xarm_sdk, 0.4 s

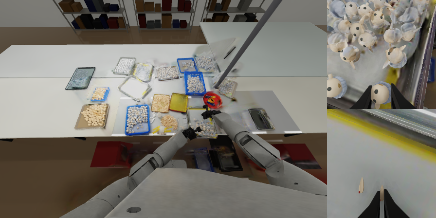R 623 -358 18, 42 26 -87, 42 -90 -6, 5. L 413 -243 31, 25 -66 -71, -93 -37 1, 23. Base. Head 0 62. Camera 162 59 983, 48 1 -88, 2 -100 0
right.set_servo_cartesian([623.2, -357.6, 18.1, -175.8, -29.3, 22.9])
right.set_gripper_position(47)
left.set_servo_cartesian([413.2, -243.1, 30.6, 179.0, -44.8, -67.9])
left.set_gripper_position(213)
base.move(0.0, 0.0, 0.0)
head.move(0.0, 61.8)

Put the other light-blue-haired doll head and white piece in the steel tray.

right.set_servo_cartesian([626.1, -353.9, 20.5, -175.8, -29.7, 23.2])
right.set_gripper_position(208)
left.set_servo_cartesian([417.2, -241.1, 30.9, 179.1, -44.8, -67.7])
left.set_gripper_position(339)
